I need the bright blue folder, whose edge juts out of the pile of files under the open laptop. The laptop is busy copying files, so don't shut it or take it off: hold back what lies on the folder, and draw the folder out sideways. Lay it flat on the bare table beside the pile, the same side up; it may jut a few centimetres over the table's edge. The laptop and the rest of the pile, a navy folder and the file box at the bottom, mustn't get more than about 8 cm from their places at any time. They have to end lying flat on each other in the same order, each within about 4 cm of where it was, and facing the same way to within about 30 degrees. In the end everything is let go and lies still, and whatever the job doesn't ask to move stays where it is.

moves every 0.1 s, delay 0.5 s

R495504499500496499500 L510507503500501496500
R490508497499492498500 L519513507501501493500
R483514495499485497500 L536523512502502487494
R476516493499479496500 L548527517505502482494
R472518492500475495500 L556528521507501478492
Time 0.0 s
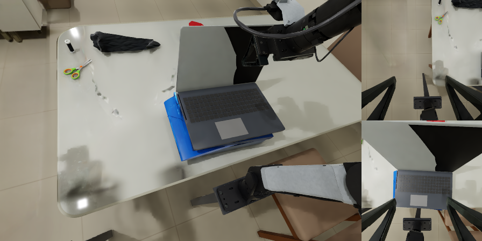C561 R560567332484590540594502534098 L393566275486590542595500532098

R470518492500472495500 L559529524509500476495
R469518492500471495500 L561529527509500475493
R469519492500471495500 L562528529509500474495
R468521492500470495500 L562526531510500473493
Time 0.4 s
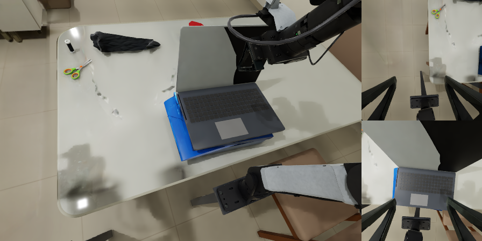C561 R557571331483592535591501541098 L400573276494592539595494530095

R468523492499470495500 L561525532510499472495
R468523492498471495500 L562524532511499472493
R468523492498471496500 L562522533511500472495
R468523492498471496500 L563521535511500471493
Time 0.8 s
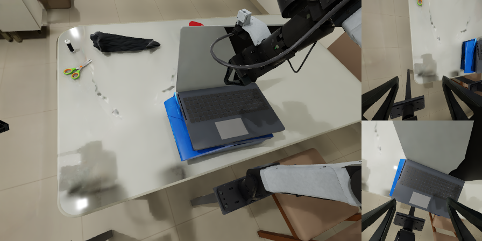C561 R549578328480594528577498564098 L418587281515591540593473526085

R469523491498470496500 L563520536511500471495
R468523490498470496500 L564521537510500470493
R468523489497470496500 L565520537511501470495
R468524489497470495500 L564517538512501470493
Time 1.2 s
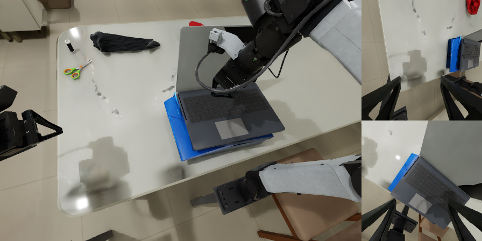C561 R539585325479596519555495583098 L437601286537583541584451524077

R469524489497470495500 L565514538513501470495
R470523489497471495500 L563509538514501470493
R472521489497472496500 L561505537515501470500
R476517491498476496500 L554498534515501472495
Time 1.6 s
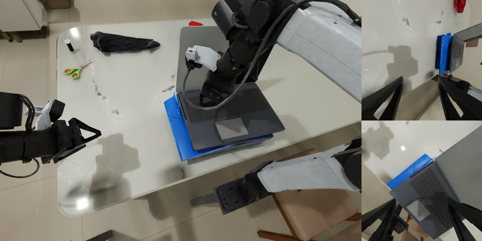C561 R530593323480597511528495596098 L456615292556571542569432523068

R478513493499478497500 L548492530514501474500
R482507495499483498500 L538483525514501478500
R485503497500486499500 L532478524514501481500
R491500498500491500500 L521476518512501486500
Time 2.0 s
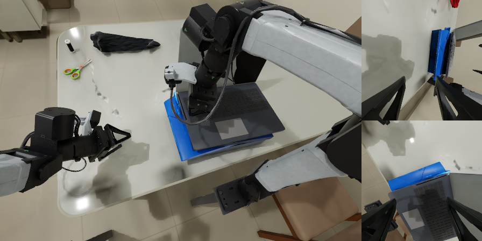C561 R520601319484599501499499600098 L474631298571556542552417522059

R495498498500494500500 L513478512509502491500
R497497498499496500500 L507482507507502494500
R498497498 L506486504505502496500
R497497498 L505488503504502496500
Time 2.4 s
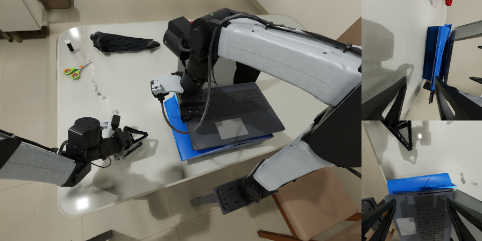C561 R514607317488599496479501598098 L487638304580540545535408519056

R498497498 L505490503504502497500
R499497497 L504492503503502497500
R500499496 L503495502
R501500496
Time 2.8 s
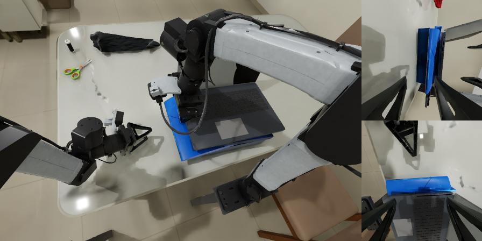C561 R513607317488599496475501597098 L490635307582531547528405514056

R501500497 L500503499
R500500498 L500503499
L500502499
hold
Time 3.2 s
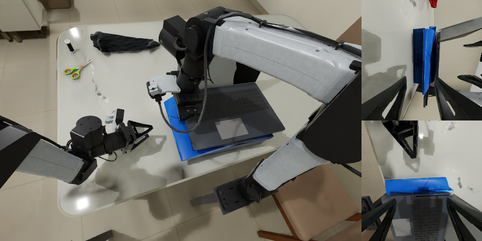C561 R512607318488599497473500596098 L491632308584527547526404510056

hold
hold
hold
R501509501 L513502506501500498500
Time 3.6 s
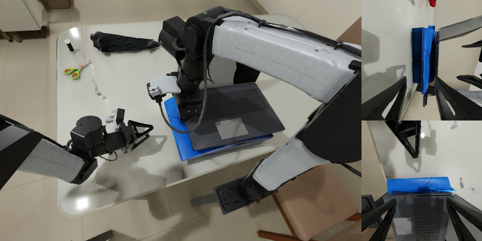C561 R513607317489599495473502596098 L491632308584527547525404510056

R502519501 L527502512501501495500
R503522501 L530502514502501494500
R505529501501501500500 L532499517503500493494
R503531504 L529496519503499492494
R503530505 L527496520503498492500
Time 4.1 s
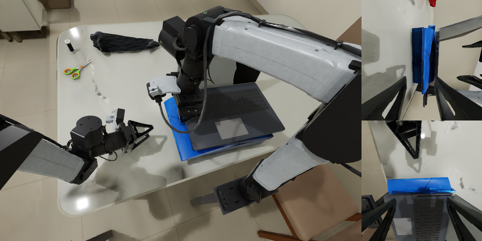C561 R512607317489599495473502596098 L491633308584526546525404510056

R502525507502501502500 L524497518502498495500
R501521508503501502500 L519499515501497497500
R502520507 L516499515501497499500
R504519506 L514502513500497500500
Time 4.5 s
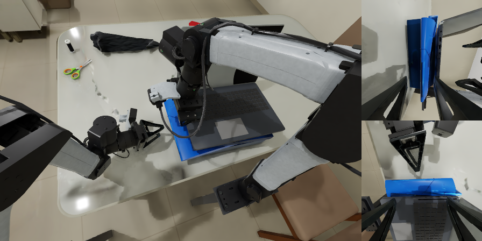C561 R513613316490599494472503596098 L502635311588521543520402508052

R504516506 L510506510499497501500
R505514505 L507508508498497501500
R505513504 L506508508498497501500
R506513503 L506508508498497501500
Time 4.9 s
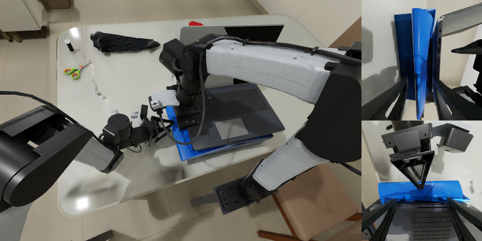C561 R513620316489599494472502596098 L510634315589515543514401505051

R506514503 L506507508498497501500
R506514503 L507507507498498502500
R506511503 L504507506498498502500
R506509503 L502507505498498502500
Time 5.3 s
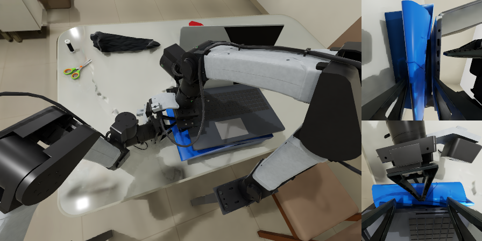C561 R513623317488599495472501596098 L514633318589514543513401504051

R505507503 L499507503498498502500
R506506502 L499507503498498501500
R506506502 L499506503498498501460
R506506502 L499506503498498501460
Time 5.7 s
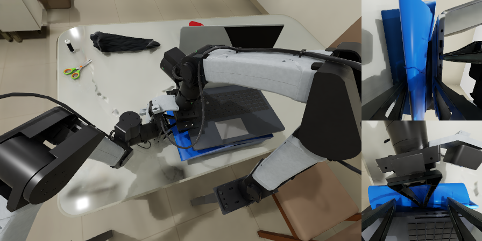C561 R514626317488599495472501596098 L517634319589514543513401504051

R505505502 L499501503500498500468
R503503501 L500500502499499500469
R502502501 L500500502499499501469
L500499502499499501469
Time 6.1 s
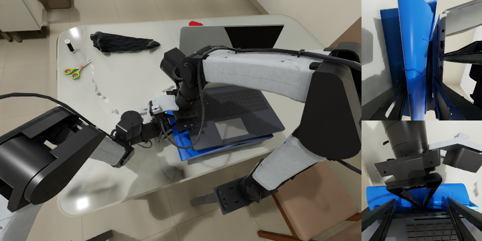C561 R513626317488599496472501596098 L517635320589515544514401505042

L500499502
L500499502
L500500502
L500500502
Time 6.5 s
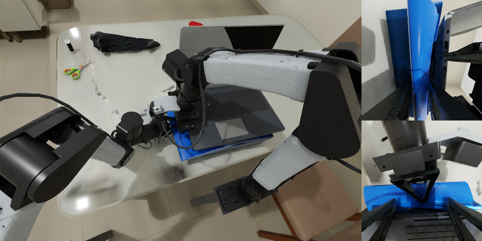C561 R515627317488599495473501596098 L517636320588515544514401505032

L500500502
L500500502
L500499502
L500499502
L496500501
L493500500
R502501500 L488500499
R503501500 L484500497
R504501501 L481500494
R505501501 L476500492
R506501502 L472500492
R509501504 L470500493
R512501506503501496500 L468500494
R516502508503501494500 L466500494
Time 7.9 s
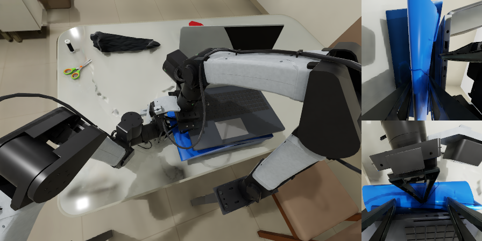C561 R515628317488599495473501596098 L517636319588515544514401505032

R518502508504501493500 L465500494
R520503508504501492500 L464500494
R521504509505501491500 L465500494
R522505509504501490500 L467500495
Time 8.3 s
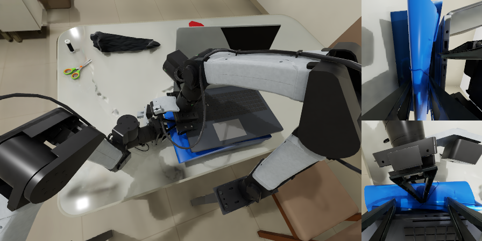C561 R512627316482598492473503596098 L514636317588514545513401505031

R523505509504502489500 L469499495
R524506509505502489500 L470499496
R525506509505502489500 L470498496
R525507509505502488500 L469499496
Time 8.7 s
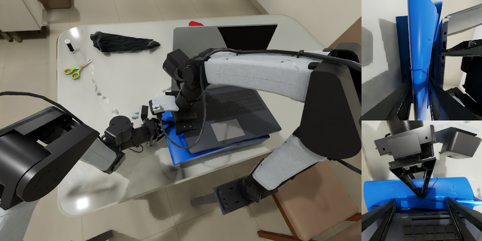C561 R511627315479597491472503596098 L510635316589514544513401505031

R526508508504502488500 L471499497
R526508508504502488500 L473499498
R527508508504502487500 L476499499499499503490
R527509508504502487500 L477499499499499503490
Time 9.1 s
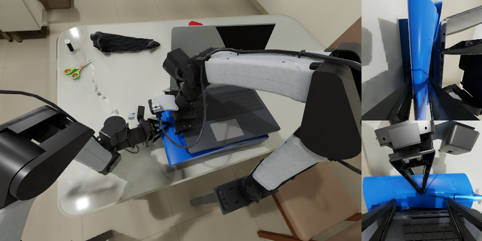C561 R510626315478597491472503596098 L507635315589514544513401505031

R527509508504502487500 L477499499499499503490
R527509508504502487500 L477499499
R527509508504502487500 L477499499
R527509508504502487500 L477499499
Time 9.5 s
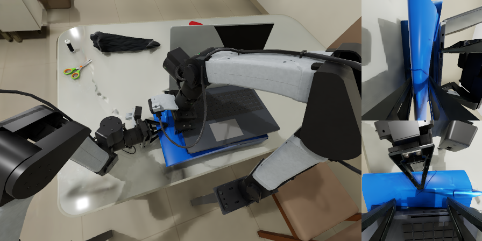C561 R510626316477597491472502596098 L505635314589514544513401505031

R527509508504502487500 L478499499
R529509509505502484500 L474500498
R531509509506502480500 L471500497499499503490
R533509510507502477500 L466500495499499503490
R535510510508502474500 L463500494499499503490
R537510510508502472500 L463501494499498503490
R539511509507502470500 L462502494499498503490
R541511509507503470500 L463502494499498503490
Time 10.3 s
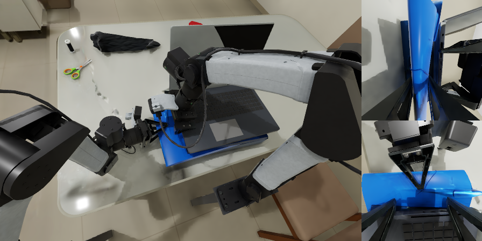C561 R510625316476597491472502596098 L504635314589514544513401505031

R542512508506503471500 L464503495499498503490
R500500500500500500500 L500500500500500500490
R500500500500500500500 L500500500
hold
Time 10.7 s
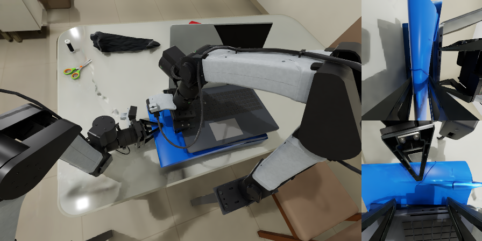C561 R510625316483598495472500596098 L500634313589515543514401505031

L497500502
R502500500 L498500501
R502502500501501491500 L497500501500499500490
R503504500502503484500 L495501502499499501490
